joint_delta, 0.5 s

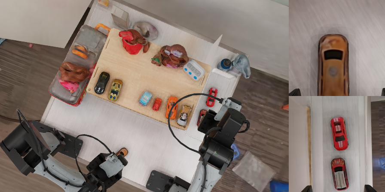R joints -7 68 64 -59 -7 -2, 282 -241 201, 46 8 -88, -2 -100 -10, 38. L joints -113 81 35 -40 -35 -85, 7 3 43, 50 -27 -82, -46 -89 2, 61. Camera 181 -43 1567, 5 2 -100, 38 -93 0

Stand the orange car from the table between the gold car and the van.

R500500500500500500499 L546527471570505566499
